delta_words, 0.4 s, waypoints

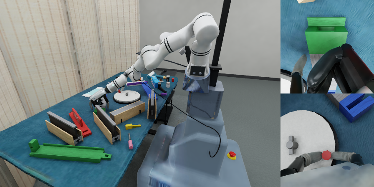R -172 450 1083, -9 86 -51, -89 16 43, 18, tips -2 96 119, -15 113 148, -15 87 76, -34 79 72, -51 80 66. L -265 464 833, -4 97 26, -99 0 -15, 90, tips 6 69 143, 17 150 151, 21 87 84, 37 78 73, 54 80 67. Camera 486, 0 40 92, 100 1 0

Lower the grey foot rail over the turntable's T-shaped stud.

R right 0 tipaway 0 close 18t500500500i500500500 L down 1 away 2 cw 1 close 72t499511493i502487501
